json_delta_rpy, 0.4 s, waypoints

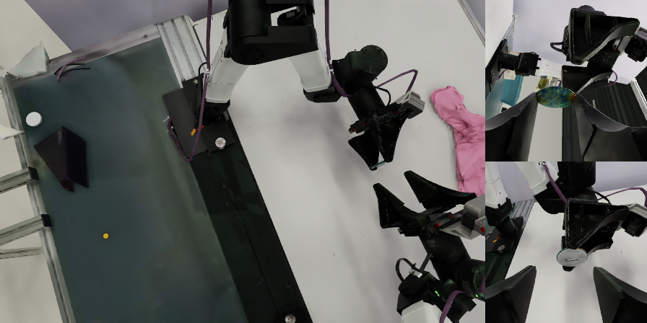R 272 -27 203, -1 100 2, 98 1 -19, 65. L 280 29 171, 5 -100 -2, 30 -1 96, 43. Camera -28 -3 814, 8 19 -98, 93 -37 0

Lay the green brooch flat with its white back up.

{"right": {"position": {"x": -11.4, "y": 0.0, "z": -22.7}, "rotation": {"roll": -1.5, "pitch": 3.3, "yaw": 1.3}, "grip": 0.73}, "left": {"position": {"x": -16.7, "y": 3.1, "z": 2.3}, "rotation": {"roll": -1.6, "pitch": -2.3, "yaw": -2.8}, "grip": 0.38}}
